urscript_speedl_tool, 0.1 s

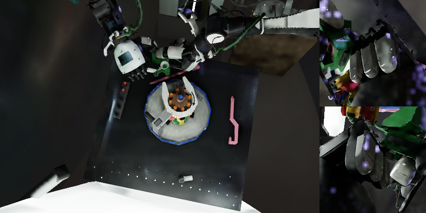R -6 1068 437, 88 47 11, -10 -3 99, 33, tips 19 101 73, 20 42 78, 16 74 8, 35 72 0, 52 73 -14. L 5 1066 446, -92 21 -34, 19 98 10, 25, tips 33 -93 68, 30 -41 69, 20 -72 11, 36 -69 -3, 50 -67 -14. Camera 1182, 0 97 25, 100 0 0

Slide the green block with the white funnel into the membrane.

speedl(in_tool([0.014, 0.002, -0.006, 0.05, 0.07, 0.01]), a=5) # right
rq_move(133) # right
set_thumb([0.000, 0.000, 0.000]) # right
set_index([0.000, 0.000, 0.000]) # right
set_middle([0.000, 0.000, 0.000]) # right
set_ring([0.000, 0.000, 0.000]) # right
set_little([0.000, 0.000, 0.000]) # right
speedl(in_tool([0.000, -0.009, 0.004, 0.04, 0.01, 0.01]), a=5) # left
rq_move(255) # left
set_thumb([0.000, 0.000, 0.000]) # left
set_index([0.000, 0.000, 0.000]) # left
set_middle([0.000, 0.000, 0.000]) # left
set_ring([0.000, 0.000, 0.000]) # left
set_little([0.000, 0.000, 0.000]) # left
